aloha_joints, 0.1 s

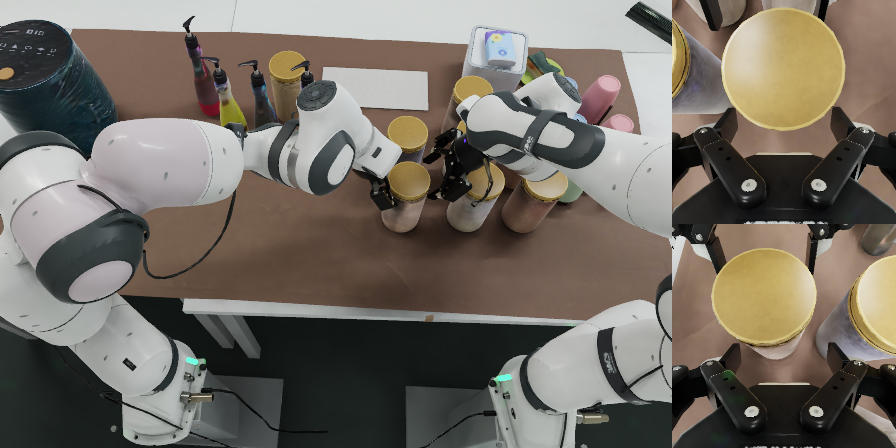R joints 28 -17 -8 -149 43 134 -102, 384 -157 138, -4 54 -84, 100 7 0, 88. L joints -41 0 -15 -131 -29 151 55, 360 -77 140, 5 -44 -90, -99 -11 0, 87. Camera -196 18 1077, 44 2 -90, 5 -100 0
[-0.708, 0.003, -0.253, -2.290, -0.503, 2.643, 0.967, 0.99, 0.491, -0.298, -0.139, -2.594, 0.742, 2.347, -1.780, 1.00]

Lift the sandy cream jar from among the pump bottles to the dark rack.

[-0.691, -0.048, -0.238, -2.268, -0.503, 2.558, 0.988, 1.00, 0.467, -0.393, -0.139, -2.600, 0.679, 2.268, -1.734, 1.00]
